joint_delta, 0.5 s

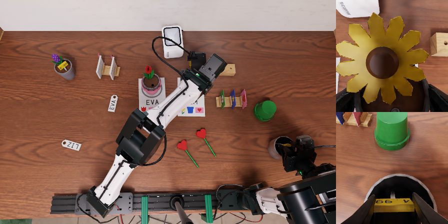R joints -74 84 31 -29 -52 -81, 184 -419 78, 78 14 -62, 18 -98 0, 37. L joints -42 134 115 -43 -22 -37, 462 -85 114, 58 -1 -81, 0 -100 1, 72. Camera 32 51 926, 33 -3 -94, -2 -100 3

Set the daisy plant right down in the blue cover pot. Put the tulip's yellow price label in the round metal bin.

R500500500500500500463 L498509454544497494459
